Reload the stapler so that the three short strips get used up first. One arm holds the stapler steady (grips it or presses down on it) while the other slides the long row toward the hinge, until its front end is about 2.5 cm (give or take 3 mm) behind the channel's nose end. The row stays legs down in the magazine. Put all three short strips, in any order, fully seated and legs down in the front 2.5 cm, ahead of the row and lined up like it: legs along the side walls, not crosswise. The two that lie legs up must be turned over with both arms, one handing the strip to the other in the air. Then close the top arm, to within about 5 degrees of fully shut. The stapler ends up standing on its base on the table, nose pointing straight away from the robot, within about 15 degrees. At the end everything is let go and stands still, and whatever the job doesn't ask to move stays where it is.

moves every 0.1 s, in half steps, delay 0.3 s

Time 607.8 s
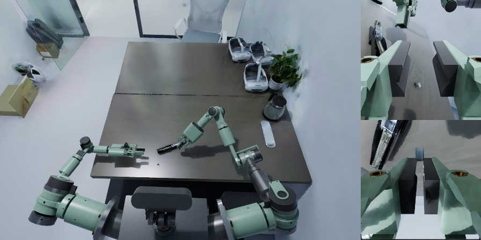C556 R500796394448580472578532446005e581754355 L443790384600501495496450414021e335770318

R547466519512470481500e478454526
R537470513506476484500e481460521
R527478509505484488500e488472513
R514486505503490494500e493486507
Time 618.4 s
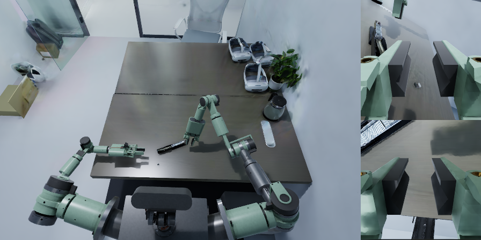C556 R515795400480594473598517487021e571742362 L443790384600501495496450414021e335770318

R485520472481532518500e535542477
R485518469475538521500e543550469
R489514468468542522500e547552464
R493506469465548523500e552556456
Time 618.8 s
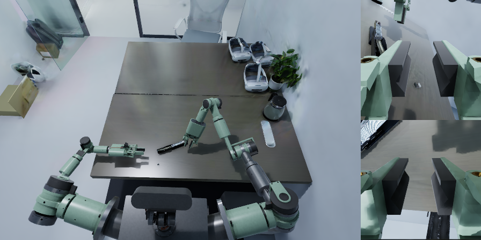C556 R512798396466589469592524468021e576748358 L443790384600501495496450414021e335770318

R499500472461550524500e559560448
R506494473457552526500e561558442
R518488478454552523500e564556434
R528478485453550524500e562550432
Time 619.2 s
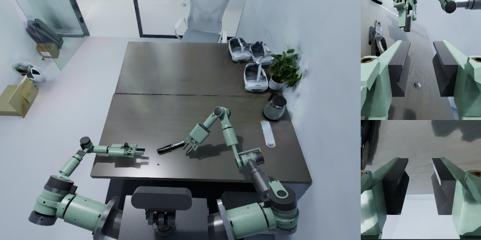C556 R509799390443574465573526436021e585758351 L443790384600501495496450414021e335770318

R538472489450550525500e562546427
R549468491449546523500e562540427
R555466494451542523500e559534427
R561464496454538523500e555528429
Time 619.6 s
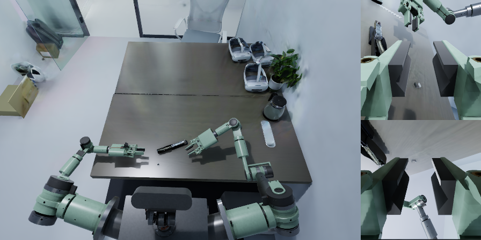C556 R513795386418549470538507408021e598769338 L443790384600501495496450414021e335770318

R562466498456534522500e551522433
R559466501461528518500e544516440
R555470499468522517500e536510449
R548476498474518514500e529508456
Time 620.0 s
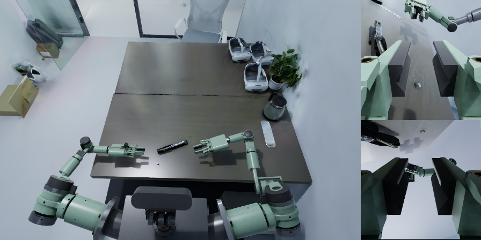C556 R526786386404523487506471404021e611776322 L443790384600501495496450414021e335770318

R537482499481514509500e523504467
R520490499489508506500e513502482
R507498501e505500494
R501498501
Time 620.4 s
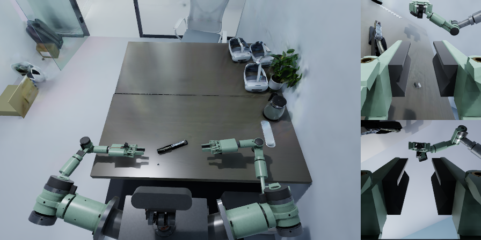C556 R535780386401512496498454411021e617778313 L443790384600501495496450414021e335770318

hold
hold
hold
L508500497504504501500e503500508
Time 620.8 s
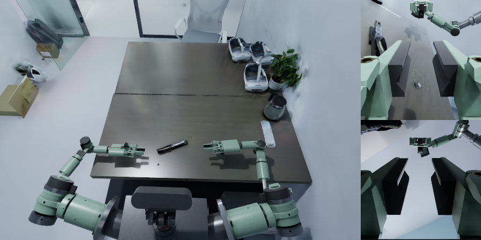C556 R537779386401510498497451413021e618779311 L443790384600501495496450414021e335769318

L532496483510514507500e508494529
L561490467518528513500e516484559
L577492455526538522500e525472585
L581498447534546528500e531460602
L573506445542552534500e537446616
L553518451548552539500e540430619
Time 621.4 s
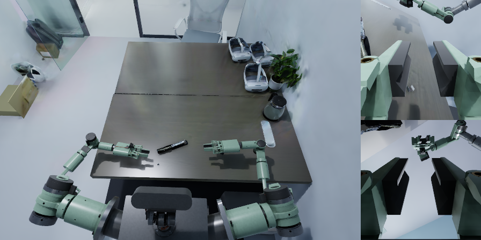C556 R537779386401510498497451413021e618779311 L453789378598509481486458410021e338767327

L530528468551548542500e541418614
L508532488554546542500e544410606
L489530512555540540500e542404593
L476524532552534538500e537404581
